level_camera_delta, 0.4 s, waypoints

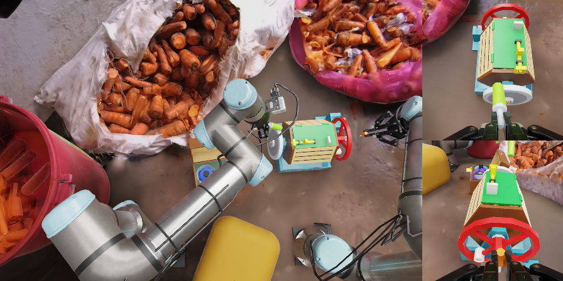R 585 1046 285, -75 66 -5, -11 -4 99, 11. L 192 960 292, 39 92 2, 11 -3 -99, 10. Camera 1256, 1 97 24, 100 -1 0

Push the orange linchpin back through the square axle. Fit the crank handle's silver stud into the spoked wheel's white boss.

R460517501493504511489 L623477509508503440490
